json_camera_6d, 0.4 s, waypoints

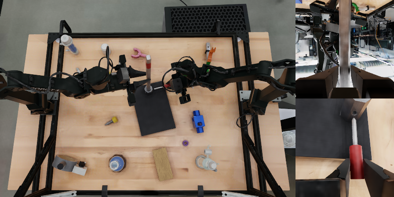R 97 -60 944, -65 12 75, -24 -97 -6, 14. L -4 -78 751, 96 -20 22, -24 -95 21, 18. Camera 949, -1 -21 -98
{"right": {"position": [0.097, -0.060, 0.944], "rotation": [-0.716, 0.221, -0.662, -0.244, -0.968, -0.060], "gripper": 0.014}, "left": {"position": [-0.004, -0.078, 0.751], "rotation": [-0.166, 0.254, 0.953, -0.241, -0.947, 0.210], "gripper": 0.018}}

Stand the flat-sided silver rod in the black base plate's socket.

{"right": {"position": [0.096, -0.061, 0.944], "rotation": [-0.716, 0.222, -0.661, -0.245, -0.968, -0.060], "gripper": 0.000}, "left": {"position": [-0.003, -0.075, 0.770], "rotation": [-0.169, 0.250, 0.953, -0.245, -0.947, 0.205], "gripper": 0.000}}
